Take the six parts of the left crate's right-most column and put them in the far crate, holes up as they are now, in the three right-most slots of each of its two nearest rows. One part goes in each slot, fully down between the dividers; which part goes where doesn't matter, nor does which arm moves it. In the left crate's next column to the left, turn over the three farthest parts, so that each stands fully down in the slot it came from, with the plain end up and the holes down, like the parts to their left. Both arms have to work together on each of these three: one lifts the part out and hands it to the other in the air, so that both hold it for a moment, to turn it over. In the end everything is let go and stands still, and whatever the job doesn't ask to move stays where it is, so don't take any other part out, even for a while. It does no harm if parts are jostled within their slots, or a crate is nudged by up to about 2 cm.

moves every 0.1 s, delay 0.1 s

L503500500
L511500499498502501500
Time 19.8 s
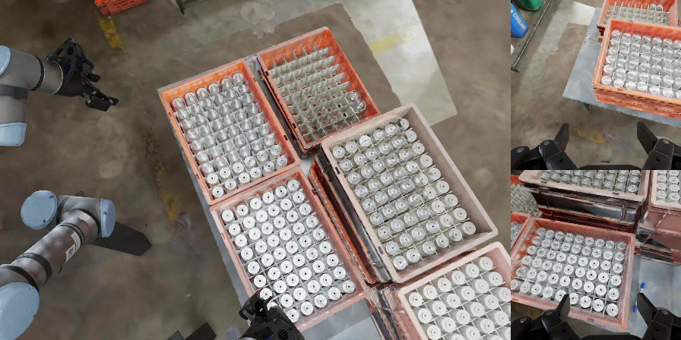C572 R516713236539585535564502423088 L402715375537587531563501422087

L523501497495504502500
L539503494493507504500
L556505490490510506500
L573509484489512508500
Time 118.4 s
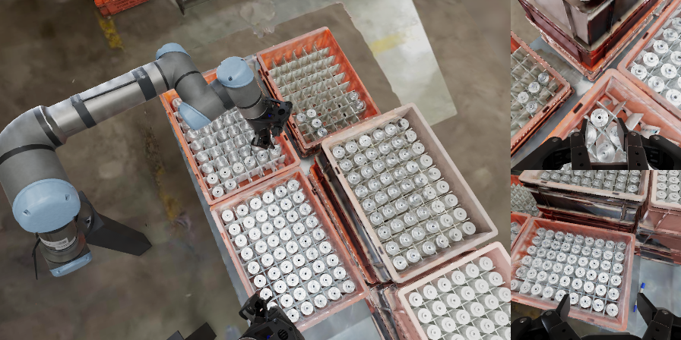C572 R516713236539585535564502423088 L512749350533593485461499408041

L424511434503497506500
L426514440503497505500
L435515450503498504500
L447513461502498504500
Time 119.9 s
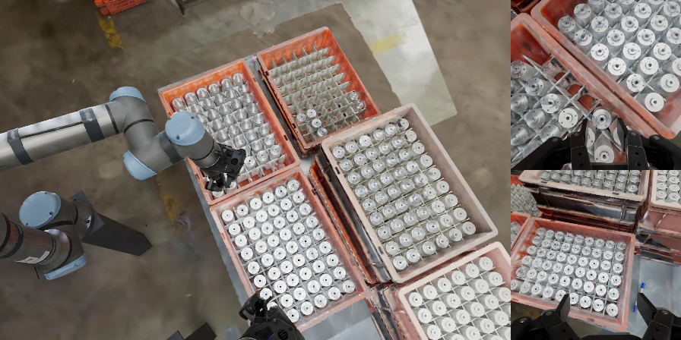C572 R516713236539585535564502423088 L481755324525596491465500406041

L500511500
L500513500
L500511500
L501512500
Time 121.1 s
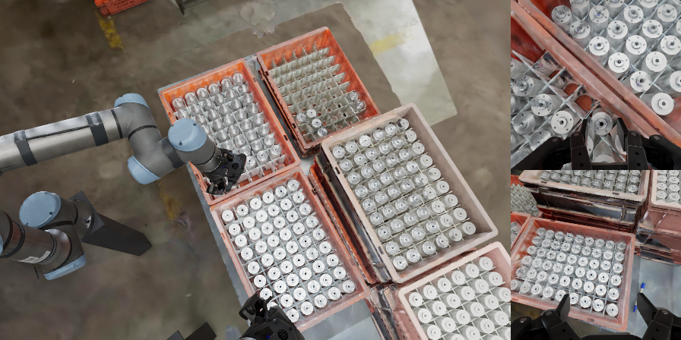C572 R516713236539585535564502423088 L481762323526596491465500406041

L500509500
L500507500
L500506500
L500506500
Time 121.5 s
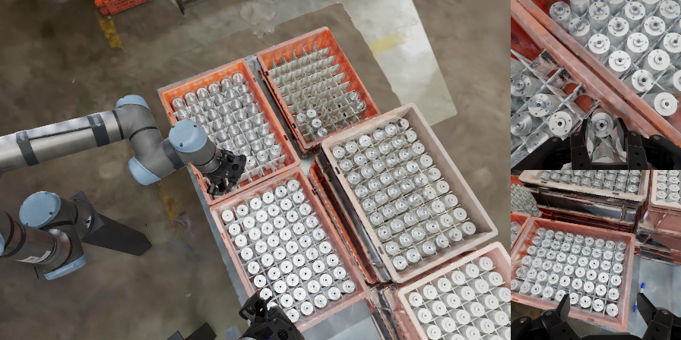C572 R516713236539585535564502423088 L481764323526596491465500406041

L500506500
L500506500
L501506500
L501506500
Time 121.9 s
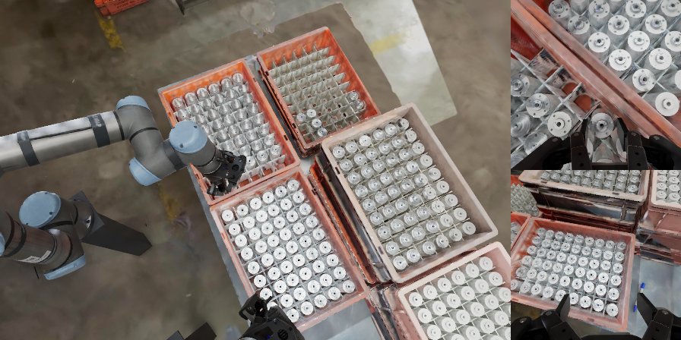C572 R516713236539585535564502423088 L481765323526596491465500406041

L501506500
L500506500
L500506500
L500506500
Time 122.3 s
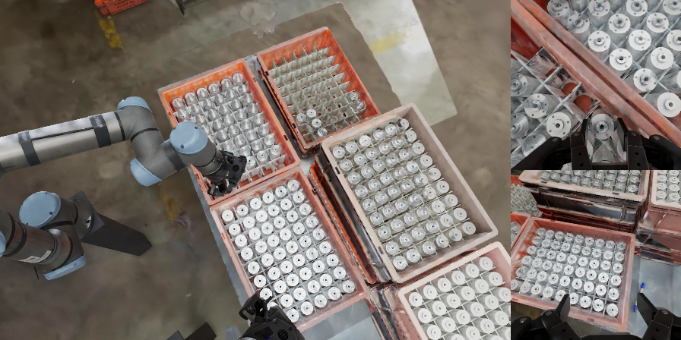C572 R516713236539585535564502423088 L481766323526596491465500406041

L500506501
L500505501
L500505501
L500504501
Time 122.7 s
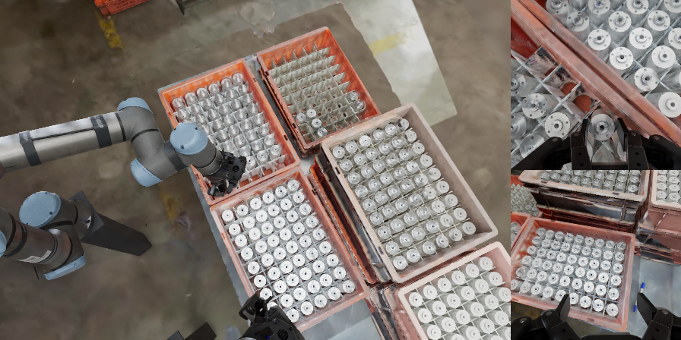C572 R516713236539585535564502423088 L481767323526596491465500406041

L500503500
L501502500
L501502501
hold
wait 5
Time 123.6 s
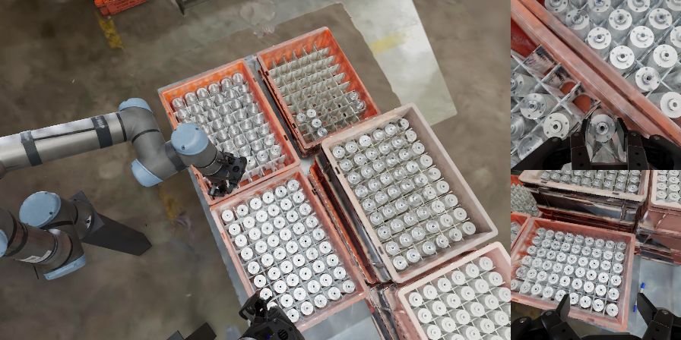C572 R516713236539585535564502423088 L481768323525596490465500406041

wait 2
L500500500500500500460
L499500499500500500460
L499500499500500500460
hold
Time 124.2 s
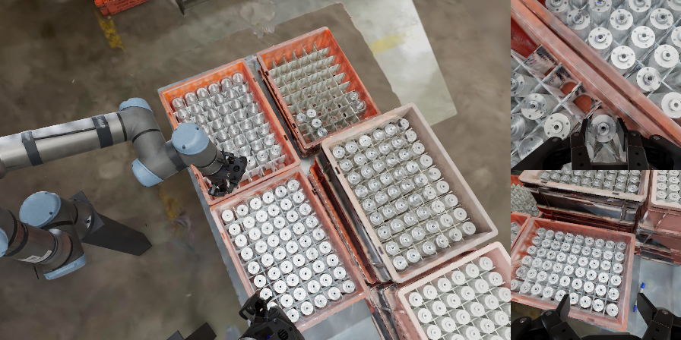C572 R516713236539585535564502423088 L481768323525596490465500406038

L499496499500500500466
L499493499500500500466
L499480499500500500466
L500468500
L500450500
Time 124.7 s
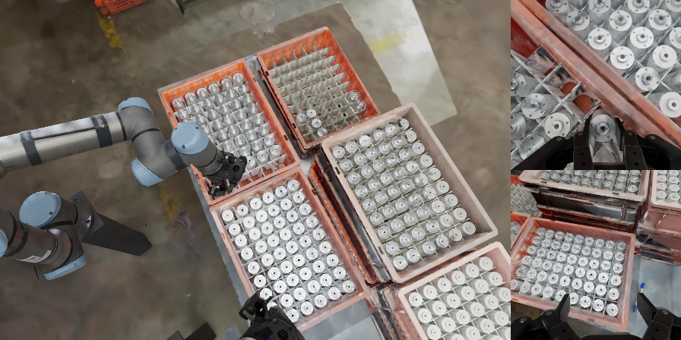C572 R516713236539585535564502423088 L481766323525596490465500406035

L500435500
L500424500
L499418500
L505416504
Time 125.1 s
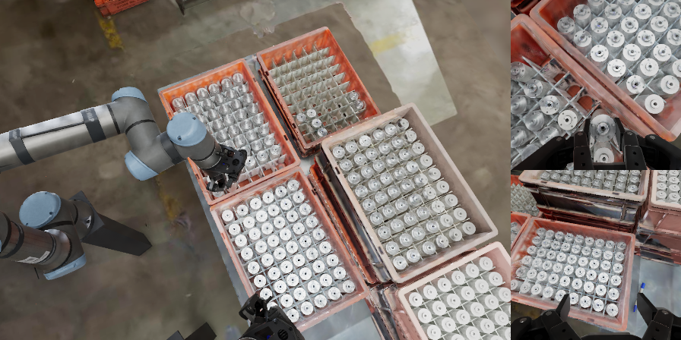C572 R516713236539585535564502423088 L481753324525596490465500406035

L511417508
L522420516
L530425522
L537429527
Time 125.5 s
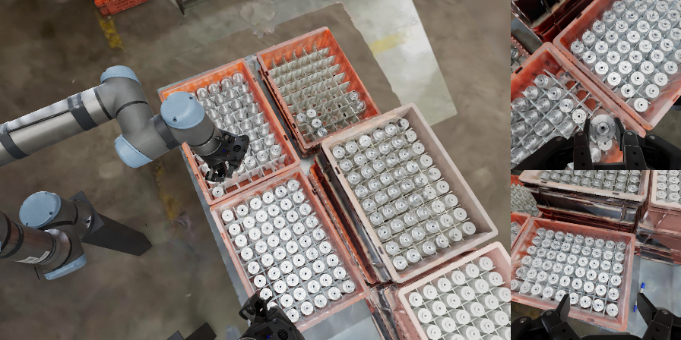C572 R516713236539585535564502423088 L484733325526596491465500406035

L540432530
L543433532
L543434532
L533450524
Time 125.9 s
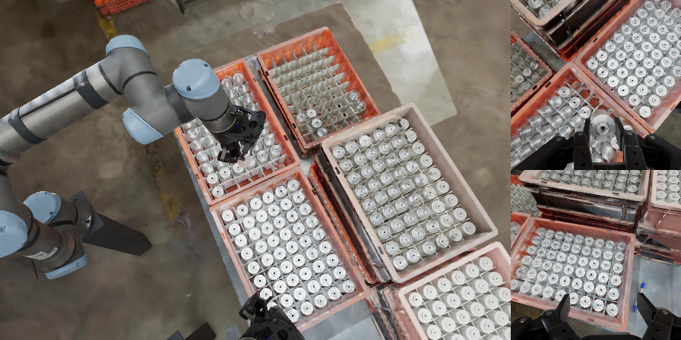C572 R516713236539585535564502423088 L494716333525596491465500406035

L522466516
L512481509
L506491504
L503496502
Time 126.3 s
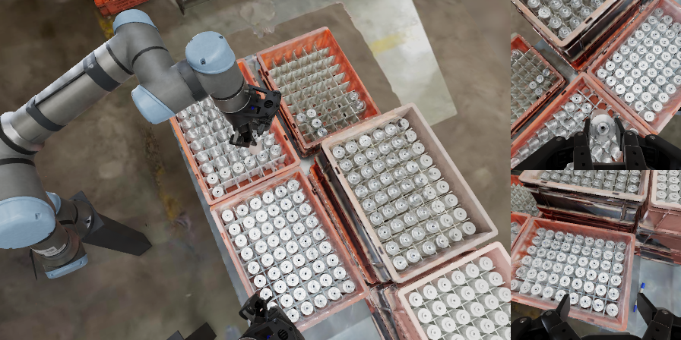C572 R516713236539585535564502423088 L500706337525596491465500406035

hold
hold
hold
L499501499
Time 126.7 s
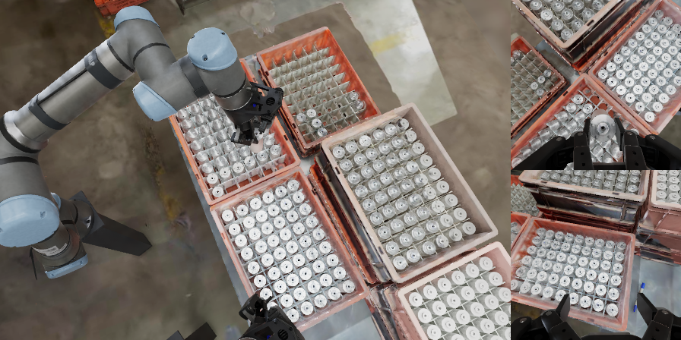C572 R516713236539585535564502423088 L501705338525596491465500406035

L499501499
L499501499
L499501499
hold
hold
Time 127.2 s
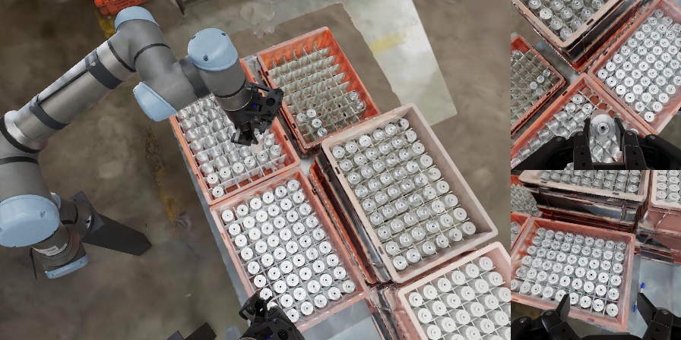C572 R516713236539585535564502423088 L501705338525596490465500406035

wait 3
L507504504
L526517516500502500490
L553539534500504500490
L581567554500507500490
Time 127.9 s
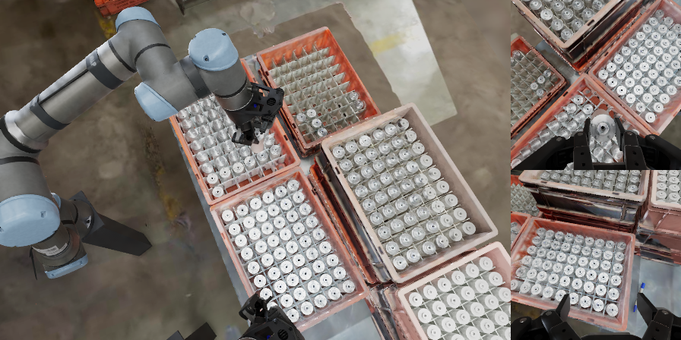C572 R516713236539585535564502423088 L503706339525596490465500406035

L571561548500506500490
L585584559500507500490
L563566544500505500490
L574589554500507500490
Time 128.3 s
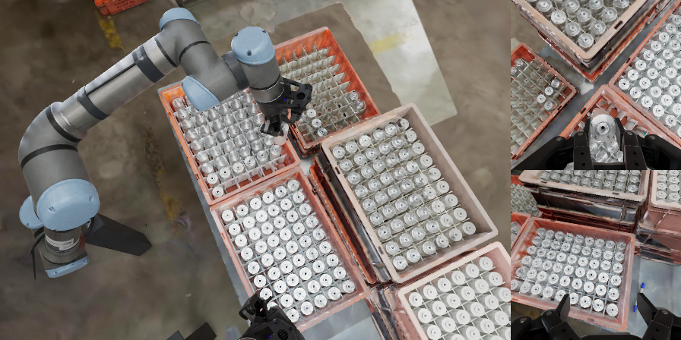C572 R516713236539585535564502423088 L520721351525596489460500408035

L579609559500508500490
L564592549500507500490
L563604550500507500490
L554601544500507500490
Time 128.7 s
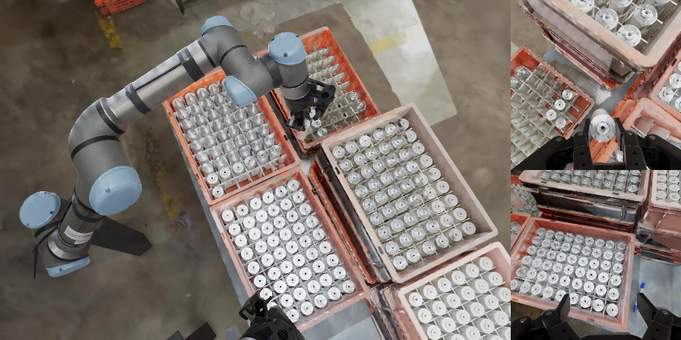C572 R516713236539585535564502423088 L538743363524596488455500411035

L543587537500506500490
L529564526500504500490
L517541516
L509523509
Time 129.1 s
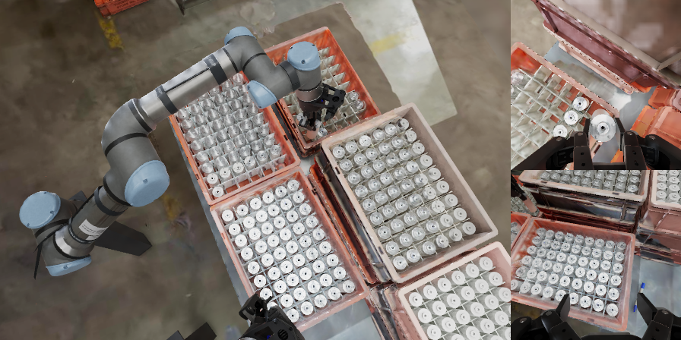C572 R516713236539585535564502423088 L549763372524596487450500413035

L505513504
L502507502
L501505502
L501503501
